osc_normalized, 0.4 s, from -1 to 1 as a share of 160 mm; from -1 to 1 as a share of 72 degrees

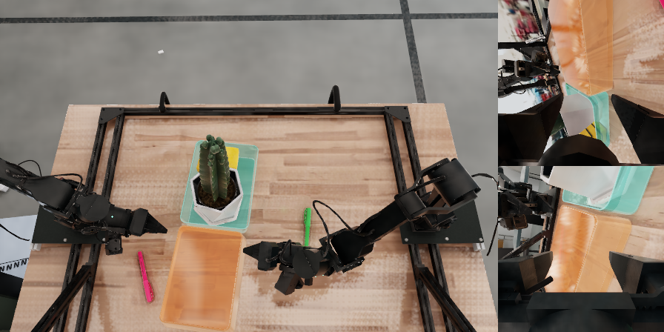R -97 -4 103, 24 87 -43, 22 -48 -85, 70. L -47 240 106, -10 -82 -56, 24 53 -82, 71. Camera -317 -10 1010, 45 2 -90, 1 -100 -2

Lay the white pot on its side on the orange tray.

[0.230, -0.019, 0.038, 0.197, 0.445, -0.276, -0.76, 0.294, -0.117, 0.060, 0.020, 0.493, 0.333, -0.77]
